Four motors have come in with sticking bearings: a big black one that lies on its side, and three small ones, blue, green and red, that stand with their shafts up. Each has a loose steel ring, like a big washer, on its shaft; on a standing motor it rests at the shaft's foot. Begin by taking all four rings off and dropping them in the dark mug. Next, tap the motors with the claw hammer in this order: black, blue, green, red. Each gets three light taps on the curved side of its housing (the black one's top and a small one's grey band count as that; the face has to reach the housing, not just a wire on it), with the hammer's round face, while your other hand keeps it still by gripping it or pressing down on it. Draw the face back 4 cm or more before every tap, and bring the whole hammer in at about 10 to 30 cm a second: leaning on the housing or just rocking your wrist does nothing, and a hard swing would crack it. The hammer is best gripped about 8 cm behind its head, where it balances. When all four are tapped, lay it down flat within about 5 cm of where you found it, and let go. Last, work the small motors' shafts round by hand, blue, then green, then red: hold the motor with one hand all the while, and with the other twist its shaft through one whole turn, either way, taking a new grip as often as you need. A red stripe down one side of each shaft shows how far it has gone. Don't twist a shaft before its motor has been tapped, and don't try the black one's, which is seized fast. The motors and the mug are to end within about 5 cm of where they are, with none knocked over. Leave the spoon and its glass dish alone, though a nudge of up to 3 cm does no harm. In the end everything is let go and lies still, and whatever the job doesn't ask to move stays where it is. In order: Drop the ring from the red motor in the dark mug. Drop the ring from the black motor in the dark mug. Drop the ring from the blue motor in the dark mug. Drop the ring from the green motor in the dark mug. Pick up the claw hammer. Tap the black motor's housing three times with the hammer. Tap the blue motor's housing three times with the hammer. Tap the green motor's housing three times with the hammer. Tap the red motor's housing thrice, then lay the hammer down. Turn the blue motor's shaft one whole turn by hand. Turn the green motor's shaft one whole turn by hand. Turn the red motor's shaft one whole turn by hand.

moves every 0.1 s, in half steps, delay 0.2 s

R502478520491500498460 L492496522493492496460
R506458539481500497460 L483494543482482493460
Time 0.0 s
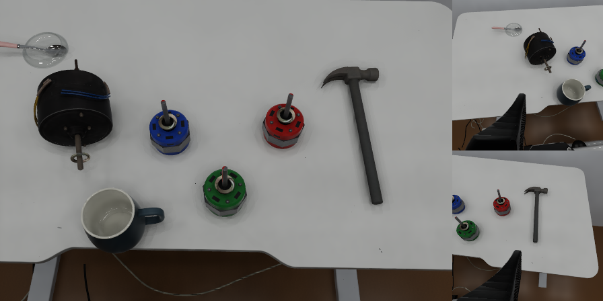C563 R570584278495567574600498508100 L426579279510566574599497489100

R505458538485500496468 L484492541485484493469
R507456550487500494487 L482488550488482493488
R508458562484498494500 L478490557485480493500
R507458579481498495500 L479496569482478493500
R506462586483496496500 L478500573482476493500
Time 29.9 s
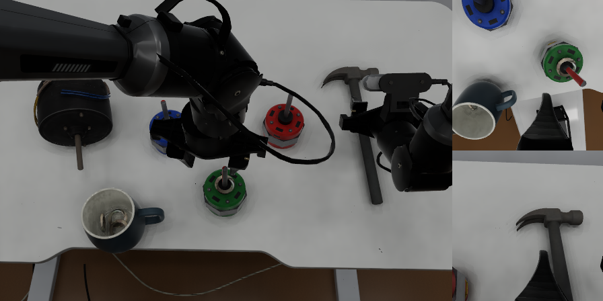C563 R565653355498554584600501502054 L497633315503600502598497479054

L514510502496496505500
L514510502496496505500
L513508500496496505500
L507506498
L503504497
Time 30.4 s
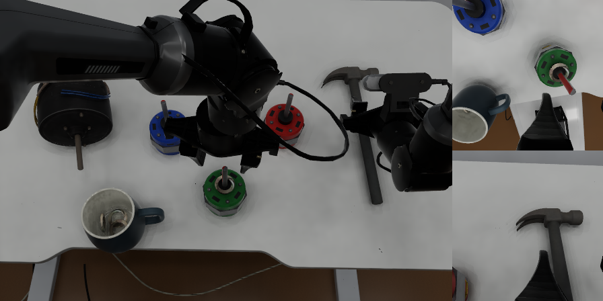C563 R565653355498554584600501502054 L501634316502600501598498479054

L500504497
L500504497
L500504497
L498504496
L498504496
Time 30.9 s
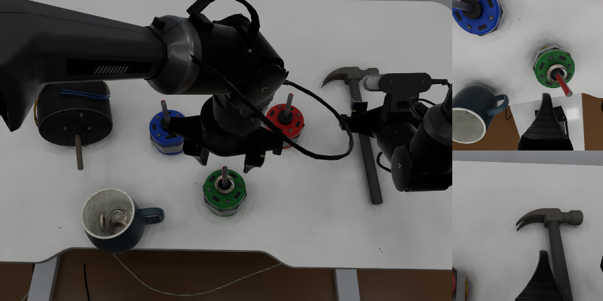C563 R565653355498554584600501502054 L501635316501600501598499480054

hold
hold
hold
hold
L500526500
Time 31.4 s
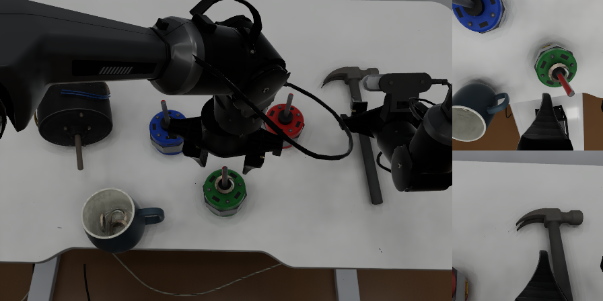C563 R565653355498554584600501502054 L501635315500600500598500481054

L500554500
L500548500
L500552500
L500548503
L500550503
L497536503
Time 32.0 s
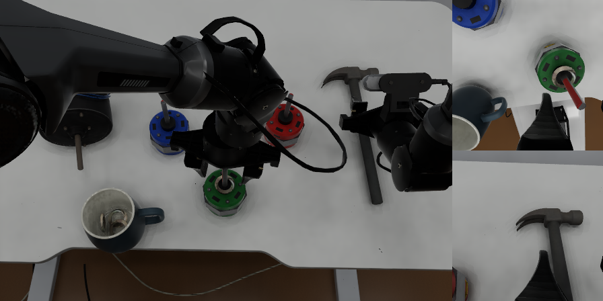C563 R565653355498554584600501502054 L501644314500600499598500481054

L496530505
L496526507
L496528507
L495526506
L495524506
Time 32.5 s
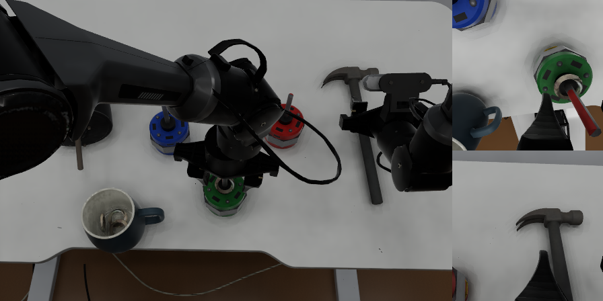C563 R565653355498554584600501502054 L501650314500600499598500481054

L495522506
L495522506
L495518506
L495512506
L495508506
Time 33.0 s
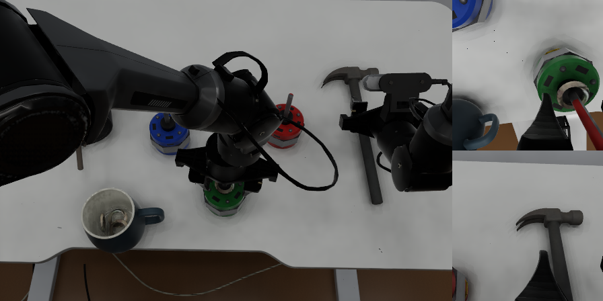C563 R565653355498554584600501502054 L501654314500600499598500481054

L495504506
L495504506
L495504506
L495504506
L495504506
L495502503
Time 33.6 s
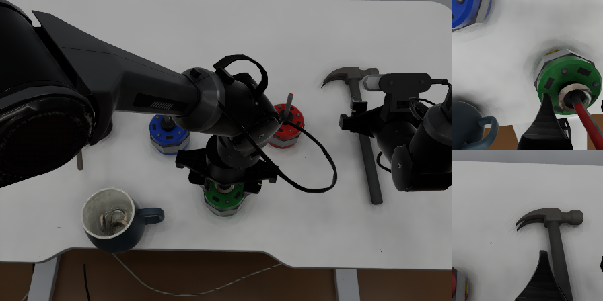C563 R565653355498554584600501502054 L501655314500600499598500481054

L496502502
hold
hold
hold
R499506502 L500498500500500500469
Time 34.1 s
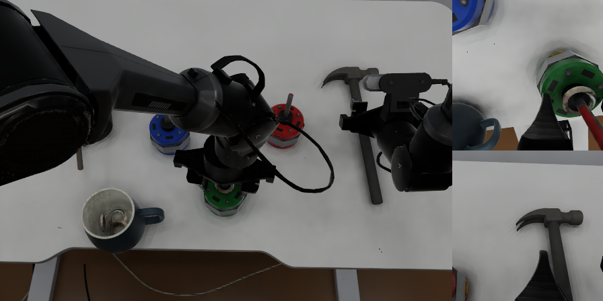C563 R565653355498554584600501502054 L501655315500600499598500481054

R499512504 L500498500500500500469
R499516507 L500500500500500500482
R501520506 L500500500500500500492
R500520503 L500468500500500500492
R500520503 L500438500500500500492
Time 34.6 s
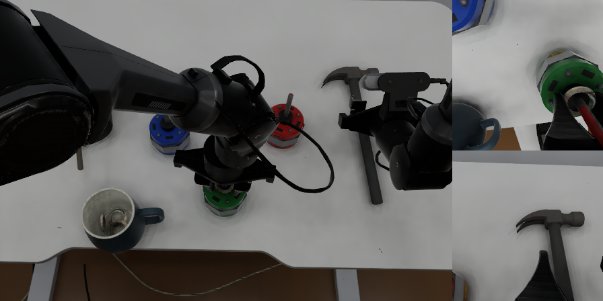C563 R565655357498554584600501502054 L501655315500600499598500481031

R500516503 L502428501
R500516503 L498418499
R502516501 L500414497
R502518501 L501408496
R500520503 L482426487
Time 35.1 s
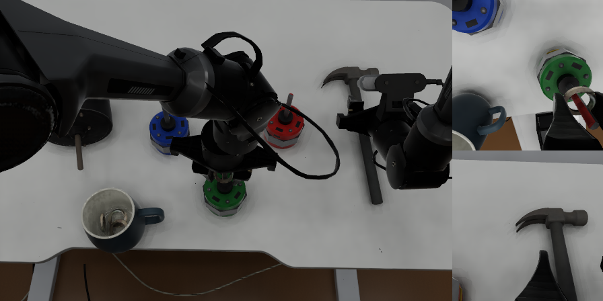C563 R565657358498553584600501502054 L500644315500600500598500482031

R499520504 L459446481
R499522504 L438478474
R500522503 L428500474
R500524503 L430512478
R500524503 L432516482
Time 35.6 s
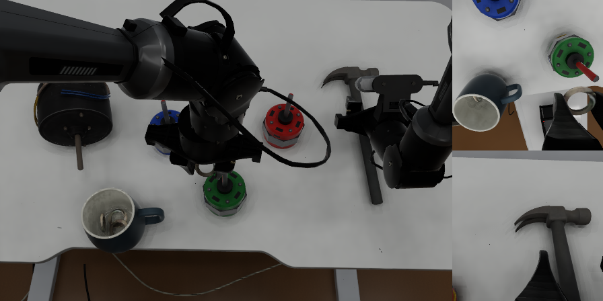C563 R565659359498553585600501502054 L490635311498600499598502482031

R499524504 L435518485504504495490
R500524503 L433520486504504495490
R500524503 L435520487503504497490
R500524503 L433520486
R500524503 L438518487
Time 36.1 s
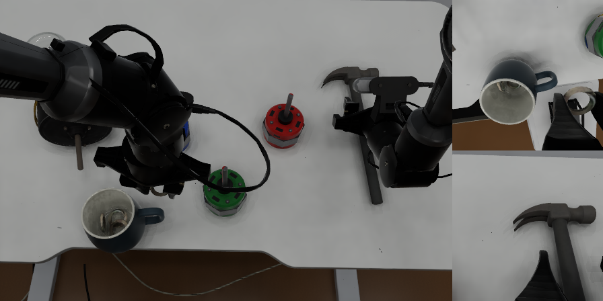C563 R565662361498553585600501501054 L475640306499600498598501482031

R502522501 L447516489
R500520500 L458512494
R500516497 L477506499
R500516497 L482502500
R498516496 L483502499
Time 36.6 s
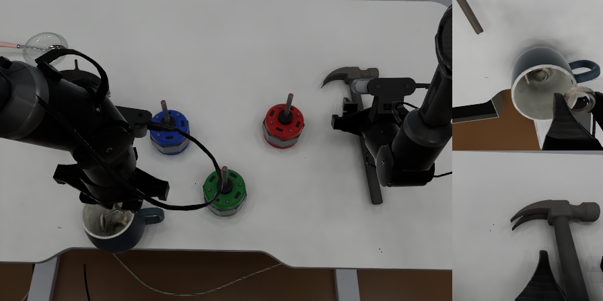C563 R566665362499553585600501501054 L463644303499600498598501482031

R498514499 L481502497
R500514497 L484502497
R498514496 L486502498
R498514496 L487500500
R498514496 L487500500
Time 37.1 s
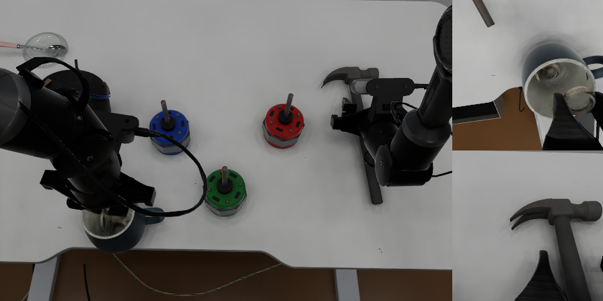C563 R566666362499553585600501501054 L459645302500600499598500482031

R498512496 L489500501
R498512496 L493500502
R498510496
R498510496 L503496503
R498508496 L503496503
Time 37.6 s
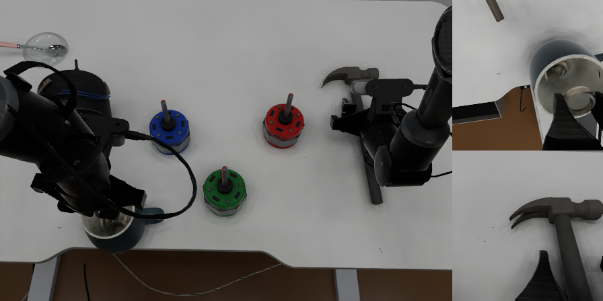C563 R566666363499553585600501501054 L457646302500600499598500482031

R498506499 L503496503
L502496501
hold
hold
hold
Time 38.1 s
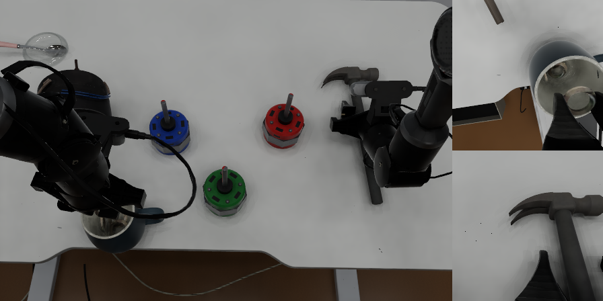C563 R566667362499554584600501501054 L457645302500600499598500481031

hold
R498500499500500500460 L500500500500498500515
R500500500500502500460 L500500500500498500515
R500500500500502500460 L500500500500498500511
R498500499500500500478
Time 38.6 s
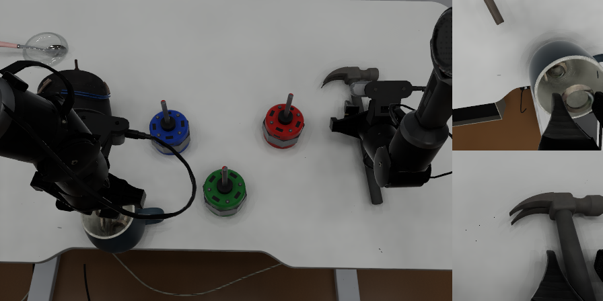C563 R566667362499554584600501501022 L457645302500600499598500481044

R500500500500500500480
R500500500500502500480
R501500498500502500480
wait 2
L500494500
L500488500
R501470498 L500484500
R501440498 L501484498
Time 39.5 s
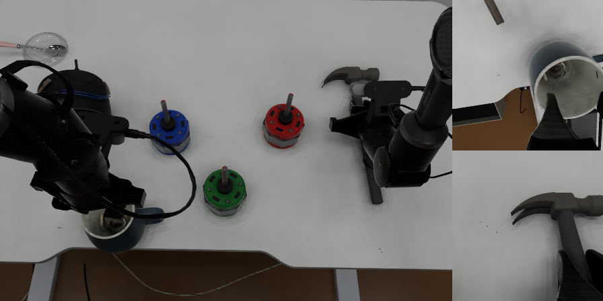C563 R565667362499554584600500501020 L457644302501600500598499481045

R499418502 L500486497
R498416512508500499490 L500490497
R498406527516498500490 L501490498
R496400536521498500490 L503490500
R495400537521498500490 L503490500
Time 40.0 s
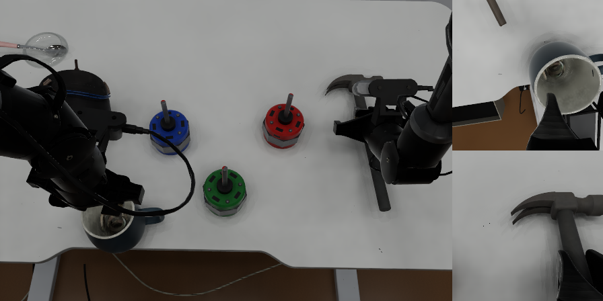C563 R566663357500563578600500500020 L457642302501600501598499481045

R496408536521498500490 L503492500
R497418534521498500490 L503494500
R497424531521498500490 L503494500
R497428531520498498490 L504494501
R499428533520498498490 L504494501
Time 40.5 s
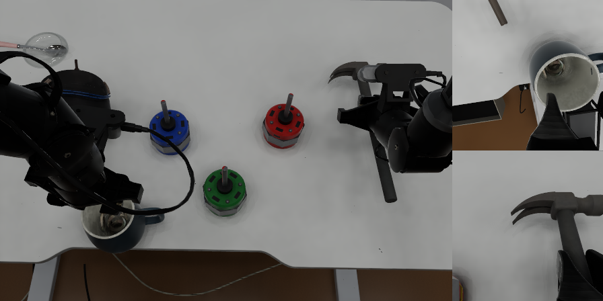C563 R566656357499562579600501500020 L457641302501600500598499482045

R499428533521498500490 L503496500
R499426533521498500490 L501496498
R499432533521498500490 L503496500
R499438533521498500490
R499442533521498500490
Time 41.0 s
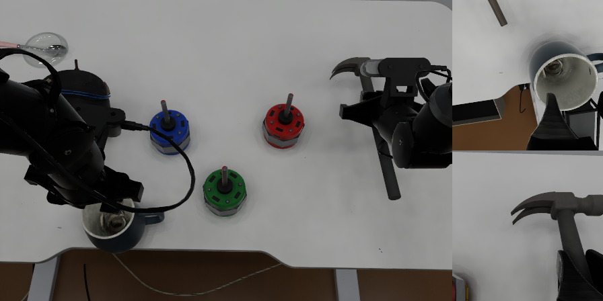C563 R566652357499562578600501500020 L457640303501600500598499482045

R499444533521498500490
R499444533521498500490
R497444534521498500490
R500450531520498498490
R501464524514498499490
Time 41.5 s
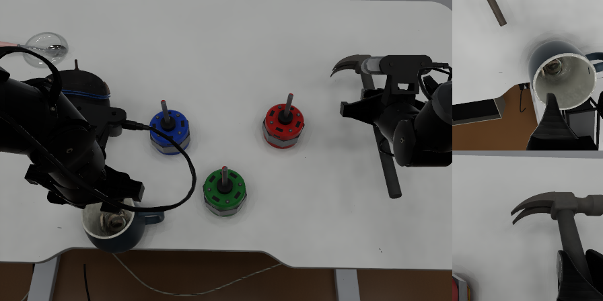C563 R566650358499560580600501500020 L457640302501600500598499481045

R501480514508500499490
R501494506
R497498503
hold
hold
